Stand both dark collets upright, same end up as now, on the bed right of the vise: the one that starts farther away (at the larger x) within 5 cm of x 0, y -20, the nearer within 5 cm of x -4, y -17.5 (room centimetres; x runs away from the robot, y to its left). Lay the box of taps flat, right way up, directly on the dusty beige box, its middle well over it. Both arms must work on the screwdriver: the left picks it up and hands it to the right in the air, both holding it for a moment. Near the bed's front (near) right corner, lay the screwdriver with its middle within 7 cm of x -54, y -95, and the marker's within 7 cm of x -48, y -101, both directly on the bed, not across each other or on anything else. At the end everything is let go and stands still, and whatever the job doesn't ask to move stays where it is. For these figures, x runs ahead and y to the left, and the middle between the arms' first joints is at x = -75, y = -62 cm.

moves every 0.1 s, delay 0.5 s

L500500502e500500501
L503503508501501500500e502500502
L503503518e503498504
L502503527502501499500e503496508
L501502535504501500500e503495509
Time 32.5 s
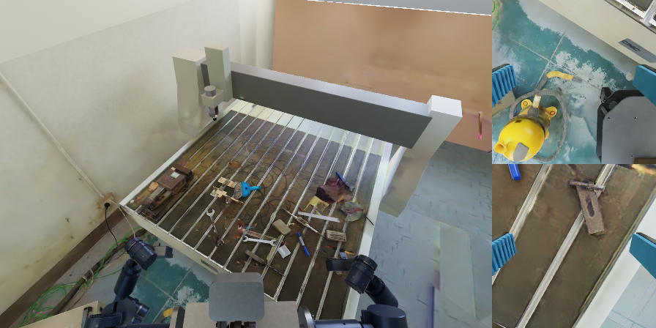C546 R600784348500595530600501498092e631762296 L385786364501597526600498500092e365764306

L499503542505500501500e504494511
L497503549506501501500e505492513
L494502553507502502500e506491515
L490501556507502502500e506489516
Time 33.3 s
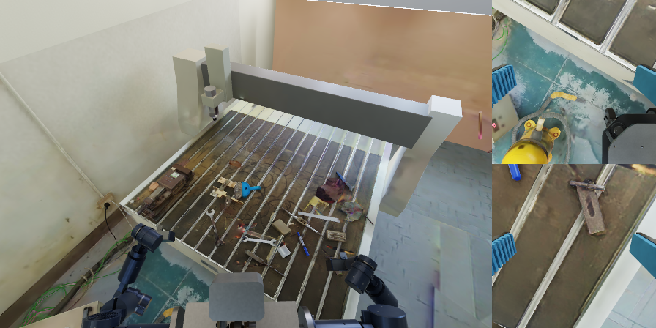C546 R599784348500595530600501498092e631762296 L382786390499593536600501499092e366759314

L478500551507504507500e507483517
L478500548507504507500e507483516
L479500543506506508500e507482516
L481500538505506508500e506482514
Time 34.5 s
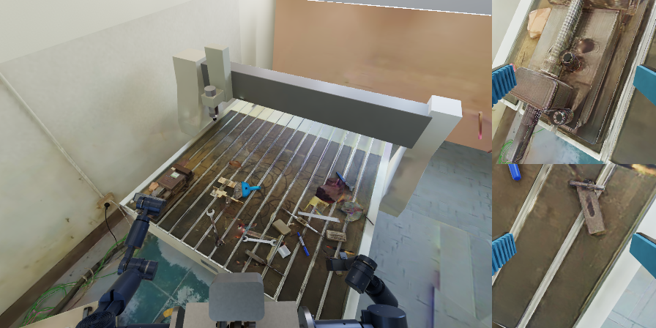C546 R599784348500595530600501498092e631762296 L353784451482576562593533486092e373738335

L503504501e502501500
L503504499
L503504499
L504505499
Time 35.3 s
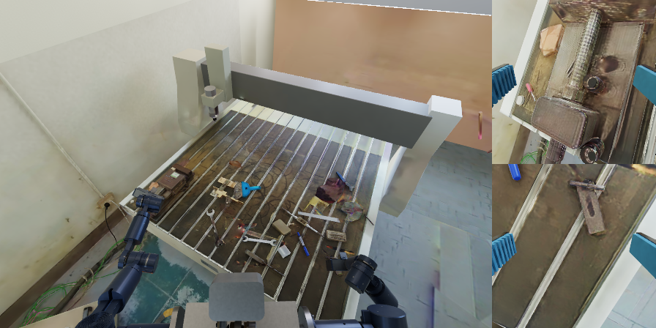C546 R599784348500595530600501498092e631762296 L349783458481573566589542480092e374732338

hold
hold
hold
L500502500501500500460
L500504501501500500460
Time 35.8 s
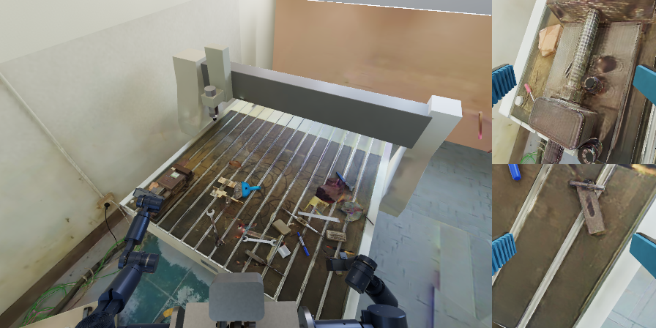C546 R599784348500595530600501498092e631762296 L350784458481573566589542480092e374732338

L500505501500500500461
L500503502500500500479
L500503502500500500493
L500504501
L500502501
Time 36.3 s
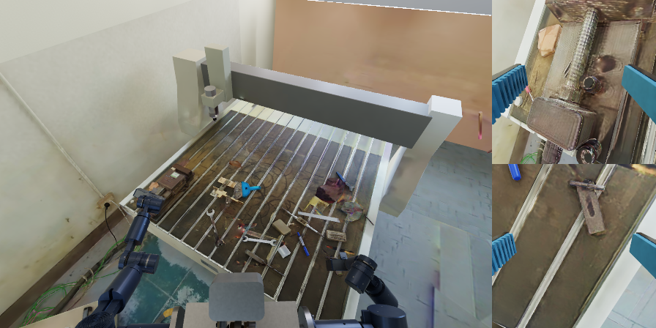C546 R599784348500595530600501498092e631762296 L350785458481572566588542480056e374732338

L500502501
L500503500
L500503500
L500504500
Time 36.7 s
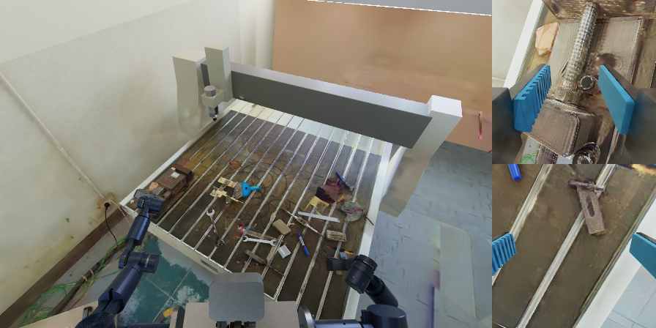C546 R599784348500595530600501498092e631762296 L350787459481573566589542480037e375732338

L500503500
L500502500
L500502500
L500503500
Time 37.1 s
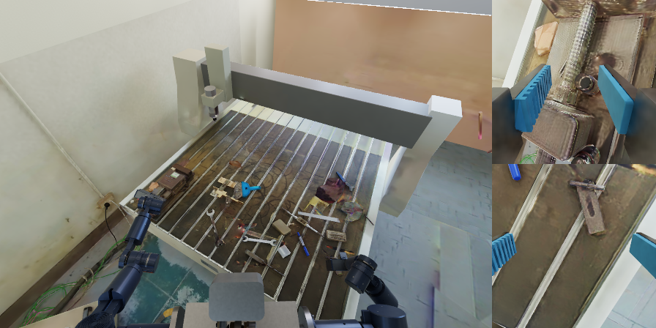C546 R600784348500595530600501498092e631762296 L350787459481572566589542480036e375731339

L500502500
L500502500
L500503500
L500502500
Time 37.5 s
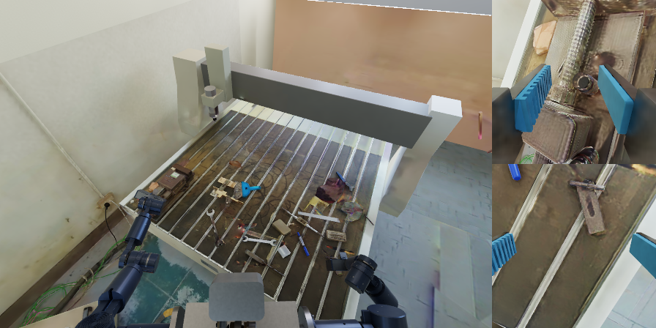C546 R600784348500595530600501498092e631762296 L350789459481572566589542480036e375731339

L500502500
L500503500
L500502500
hold
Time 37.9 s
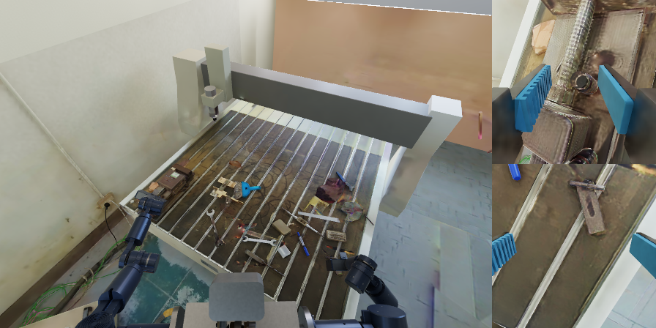C546 R600784348500595530600501498092e631762296 L350790459481572566589542480036e375731339

hold
hold
hold
L500502500
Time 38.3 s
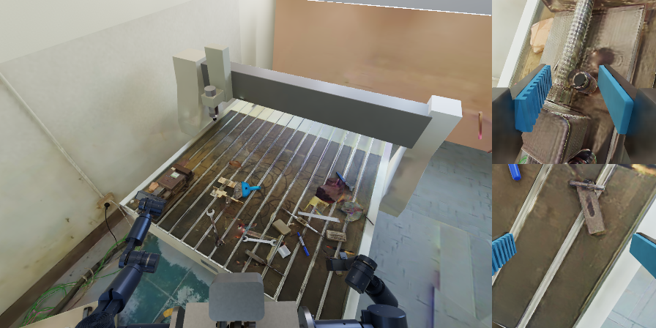C546 R600784348500595530600501498092e631762296 L350791459481572566589542480036e375731339

L500504500
L500506500
L500506500
L500505500500500500491
L500503500500500500491
hold
L500501500
